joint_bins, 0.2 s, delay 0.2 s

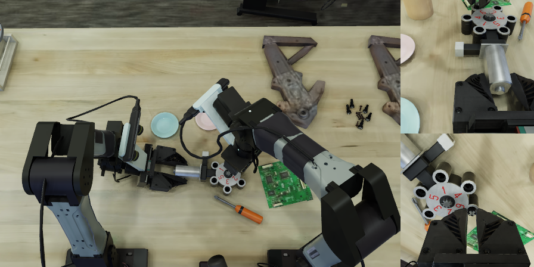R joints 33 96 69 -62 -1 -15, 242 -88 48, -1 2 -100, 74 -67 -2, 12. L joints -1 114 42 -31 72 103, 230 65 15, -8 -95 -30, -100 8 1, 29. Camera -14 7 893, 38 1 -93, 1 -100 -1

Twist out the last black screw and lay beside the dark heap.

130 126 127 126 129 48 0 128 128 128 128 128 128 0
